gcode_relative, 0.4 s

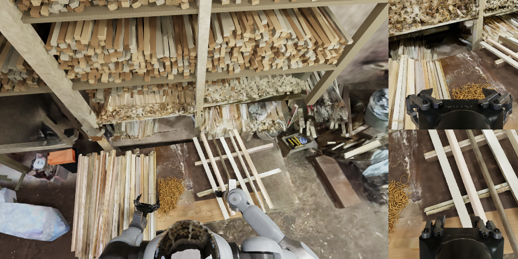R 335 -183 176, 30 14 -94, 1 -99 -15, 53. L 301 232 241, 80 -11 -59, -16 -99 -4, 102. Camera 29 -9 1527, 49 -1 -87, 1 -100 1

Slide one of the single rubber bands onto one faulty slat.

T1 G91 G1 X-19.8 Y37.5 Z-21.9 A-0.4 B8.1 C-2.9 S51.6
